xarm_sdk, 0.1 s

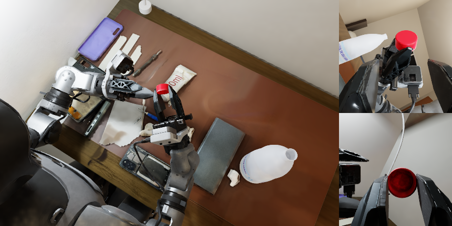R 289 -88 215, 62 64 46, 47 -76 44, 29. L 281 -43 189, 16 -92 35, -29 30 91, 53. Camera 88 -199 755, 29 14 -95, 45 -89 1
right.set_servo_cartesian([289.4, -87.8, 214.5, 44.3, -50.5, 174.4])
right.set_gripper_position(306)
left.set_servo_cartesian([281.3, -42.7, 189.0, 68.9, -12.5, 14.9])
left.set_gripper_position(564)

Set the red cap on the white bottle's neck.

right.set_servo_cartesian([286.4, -86.4, 213.6, 43.5, -51.0, 175.7])
right.set_gripper_position(0)
left.set_servo_cartesian([282.5, -42.7, 195.0, 68.0, -12.8, 14.8])
left.set_gripper_position(551)
